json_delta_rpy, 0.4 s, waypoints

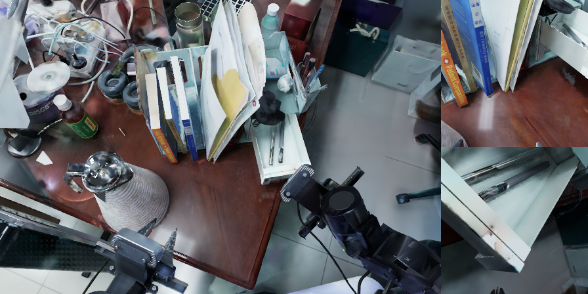R 284 -222 153, 74 -3 -67, 46 -71 53, 0. L 253 95 201, 76 -56 -32, -59 -80 -2, 41. Camera 151 8 779, 38 -8 -92, -22 -97 0

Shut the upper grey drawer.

{"right": {"position": {"x": 11.3, "y": 25.9, "z": -19.1}, "rotation": {"roll": 36.9, "pitch": -6.9, "yaw": -29.5}}, "left": {"position": {"x": 0.0, "y": 0.1, "z": -0.1}, "rotation": {"roll": 0.2, "pitch": -0.5, "yaw": 0.3}, "grip": 0.48}}
